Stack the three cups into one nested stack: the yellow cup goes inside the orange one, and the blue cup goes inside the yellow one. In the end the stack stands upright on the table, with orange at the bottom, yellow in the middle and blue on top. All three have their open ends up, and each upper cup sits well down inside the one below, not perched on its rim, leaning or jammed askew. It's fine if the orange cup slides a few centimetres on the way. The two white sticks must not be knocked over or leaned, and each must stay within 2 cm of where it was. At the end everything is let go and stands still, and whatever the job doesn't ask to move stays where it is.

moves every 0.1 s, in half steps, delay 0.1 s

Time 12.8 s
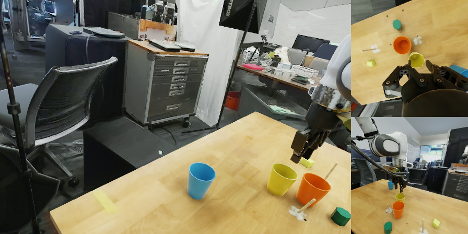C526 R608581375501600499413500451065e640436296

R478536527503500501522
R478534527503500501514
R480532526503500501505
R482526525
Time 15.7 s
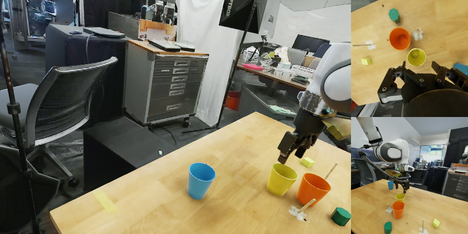C526 R604586379500600500413501451087e638441301

R503498496
hold
hold
hold
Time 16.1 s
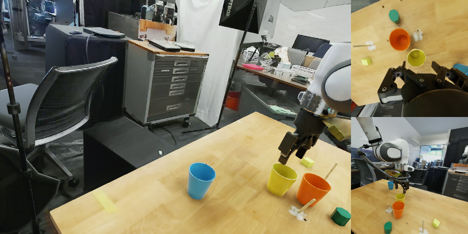C526 R605586379500600500413500451087e638441301

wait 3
R500516500
R501530502
R501542502
R498554505
R496548509
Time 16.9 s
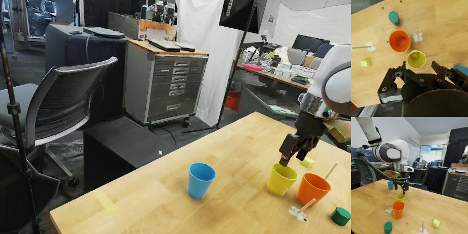C526 R606589377501600498413500451087e637442302

R494548514
R492546520
R492542523
R490540523
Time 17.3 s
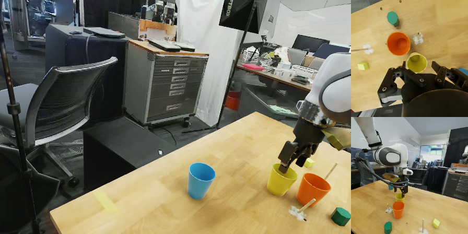C526 R606593376502600498413500451087e636444303

R490538523
R488538524
R488538524
R489538526
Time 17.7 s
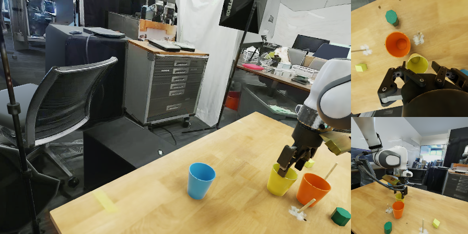C526 R606596376502600498413501451087e636445304

R489532526
R489528526
R487522527
R486520525
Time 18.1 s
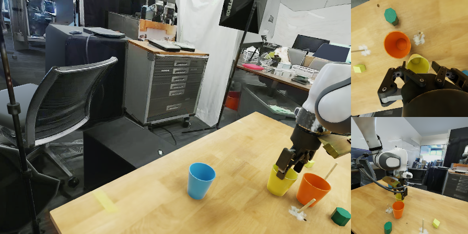C526 R606597376502600498413501451087e635447306

R488518524
R488518524
R492518520504498503460
R494514514501498502460
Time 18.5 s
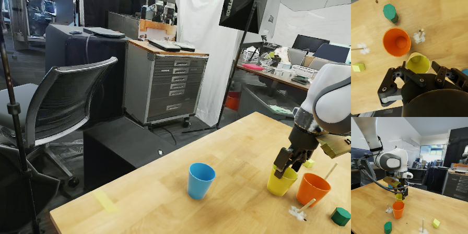C526 R605599378501600500413500451081e635448306

R497508508501500502460
R497504504500500500460
R499506498500500500460
R501504497500500500460
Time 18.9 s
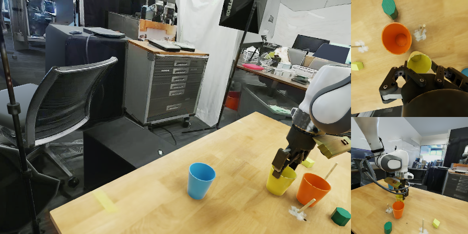C526 R605599379500600500413500451078e635448307

R501504497
R501504497
R501504497
R501504497
R501504497
R501504497
R501504497
R501504497
R501504497
R501504497
R501504497
R501504497
R501472497
R501440497500502500490
R501396497500508500490
R503354494499514498490
R524330481496520497490
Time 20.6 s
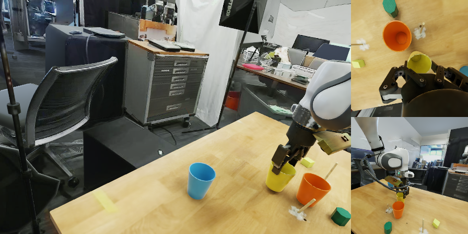C526 R603590382499600501412500452078e637444304

R526362473496518497490
R544366459496520497490
R568406444495520496490
R588432436495520496490
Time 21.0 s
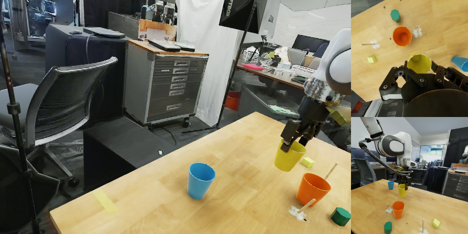C526 R608574382498600502409499459078e642436296

R593452433495518496490
R577464437495516496490
R562480445496514497490
R550490453499512498490
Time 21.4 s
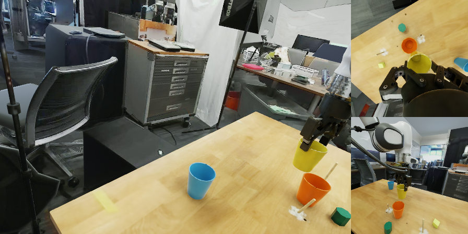C526 R619573377500600500407500464078e645432293

R542496460499512498490
R538498464500512500490
R532494470502510499490
R527492474503510501490
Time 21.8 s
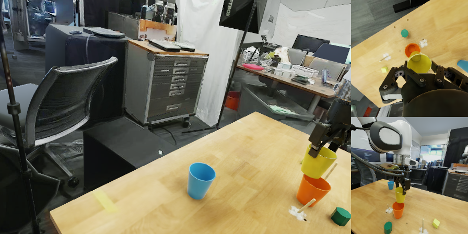C526 R623575375500600499406500466078e647431292

R524490476503510501490
R523490474500510500490
R523492474500508500490
R520490478500508500490
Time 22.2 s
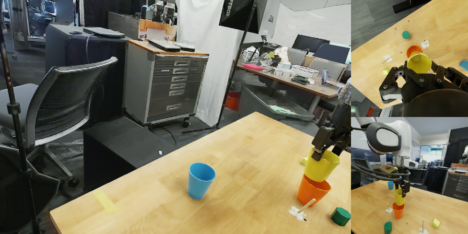C526 R625577374500600499405500468078e647431292

R517488480503508501490
R513486482503506501490
R510484481
R509482482
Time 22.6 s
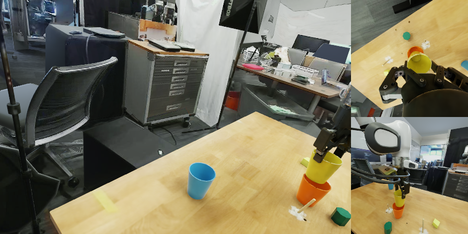C526 R626577373500600500405500469078e647431292

R507482483
R507482483
R507482483
R504482486
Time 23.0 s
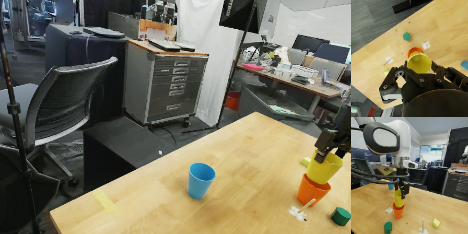C526 R627576372500600500405500470078e648430291

R502486490
R499492494
hold
R498504501
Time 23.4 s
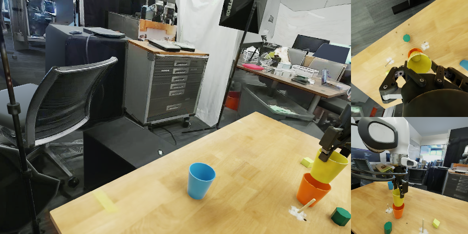C526 R627574371499600501404500471078e649429289

R499506503
R500506504
R500506504
R500506504
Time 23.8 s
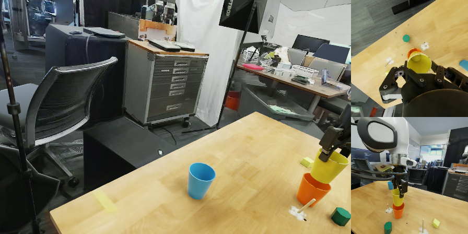C526 R627574371500600500404500471078e649428289

R500506504
R500506504
R501504506
R501502506
R499500507
R499500507
